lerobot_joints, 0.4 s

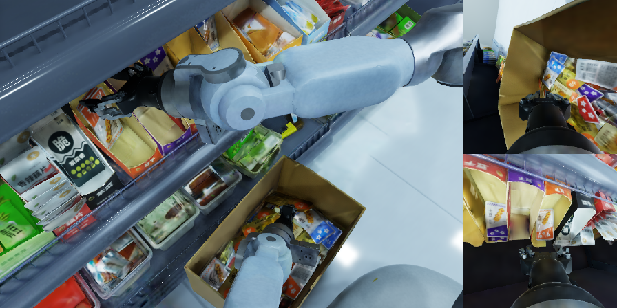R joints 0 82 -44 75 -105 15 -42, 720 153 680, 86 34 -38, -35 94 6, 75. L joints 18 -69 73 -62 32 -4 -1, 405 -100 269, 27 -68 -68, -39 57 -73, 17. Camera 228 291 1179, 38 -37 -85, -69 -72 0
{"right_j1.pos": 0.3, "right_j2.pos": 81.6, "right_j3.pos": -44.3, "right_j4.pos": 74.9, "right_j5.pos": -105.0, "right_j6.pos": 15.1, "right_j7.pos": -42.2, "right_grip.pos": 73, "left_j1.pos": 18.2, "left_j2.pos": -69.3, "left_j3.pos": 72.6, "left_j4.pos": -62.5, "left_j5.pos": 32.2, "left_j6.pos": -3.8, "left_j7.pos": -0.8, "left_grip.pos": 16}

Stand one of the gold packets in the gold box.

{"right_j1.pos": -4.3, "right_j2.pos": 71.1, "right_j3.pos": -44.3, "right_j4.pos": 96.7, "right_j5.pos": -103.0, "right_j6.pos": 18.4, "right_j7.pos": -51.4, "right_grip.pos": 73, "left_j1.pos": 18.2, "left_j2.pos": -69.3, "left_j3.pos": 72.6, "left_j4.pos": -62.5, "left_j5.pos": 32.2, "left_j6.pos": -3.9, "left_j7.pos": -0.8, "left_grip.pos": 10}
